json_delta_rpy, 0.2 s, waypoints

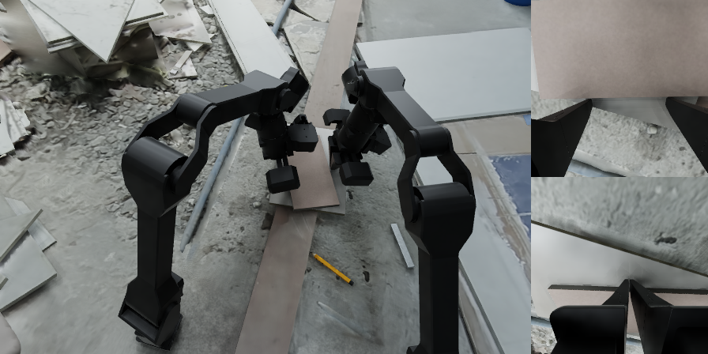R 417 -11 56, -4 23 -97, -91 -40 -6, 2. L 369 97 57, 8 -17 -98, -92 -40 -1, 86. Camera -117 -5 716, 57 16 -81, 27 -96 0

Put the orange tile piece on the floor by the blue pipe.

{"right": {"position": {"x": -4.0, "y": 8.7, "z": 1.4}, "rotation": {"roll": 1.0, "pitch": 0.5, "yaw": 0.7}, "grip": 0.03}, "left": {"position": {"x": 2.2, "y": -6.5, "z": 3.5}, "rotation": {"roll": -1.1, "pitch": -0.5, "yaw": -0.5}}}
